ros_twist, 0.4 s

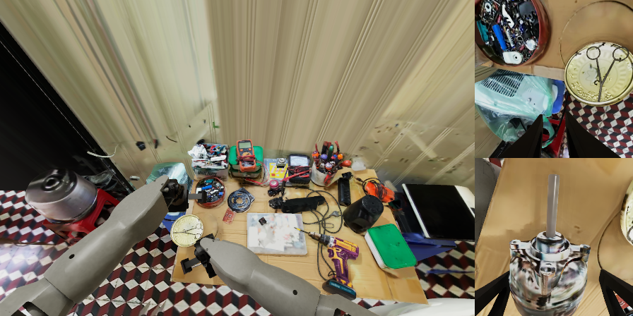R 364 174 55, 13 6 -99, 90 42 15, 90. L 541 290 161, 25 0 -97, -97 -3 -25, 23. Base. Camera 159 63 936, 62 1 -79, 0 -100 -2

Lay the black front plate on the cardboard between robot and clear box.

right_twist: {linear: {x: -0.008, y: -0.014, z: 0.119}, angular: {x: 0.04, y: -0.01, z: 0.04}}
right_gripper: {position: 0.090}
left_twist: {linear: {x: 0.000, y: 0.000, z: 0.000}, angular: {x: 0.00, y: 0.00, z: 0.00}}
left_gripper: {position: 0.024}
cmd_vel: {linear: {x: 0.000, y: 0.000}, angular: {z: 0.000}}
